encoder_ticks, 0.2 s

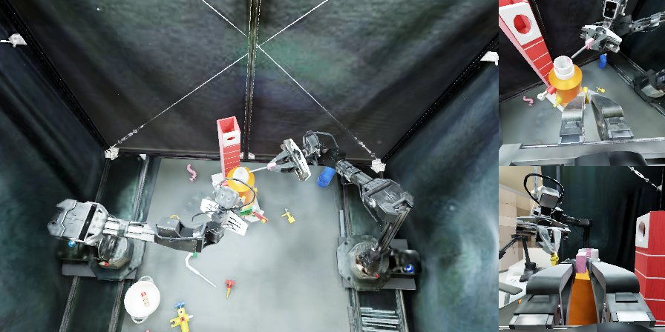R joints -61 15 18 109 97 -124, 241 -88 330, -42 85 32, 90 44 1, 9. L joints -6 0 0 57 66 -83, 118 11 329, 72 -48 -50, -50 -86 9, 3. Camera -207 7 1226, 44 -2 -90, 4 -100 4
1356,2220,2254,3283,3157,642,9,1977,2047,2050,2699,2797,1103,3

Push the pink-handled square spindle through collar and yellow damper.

1356,2220,2254,3283,3157,642,0,2059,2008,1969,2549,2741,1354,0
